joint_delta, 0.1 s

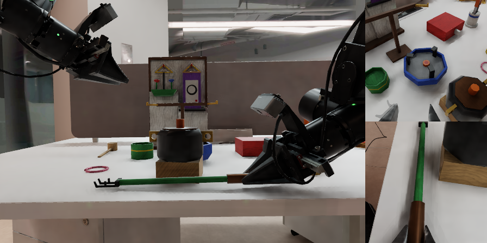R joints 8 114 52 -6 -60 -69, 322 -106 20, 4 88 -47, 100 -3 2, 14. L joints -13 85 52 6 25 15, 407 123 189, 66 -63 -42, -69 -72 0, 28. Camera -32 -14 118, 100 3 -3, 3 -100 -2

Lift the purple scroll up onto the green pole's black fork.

R499522497503476494486 L500500500500500500501
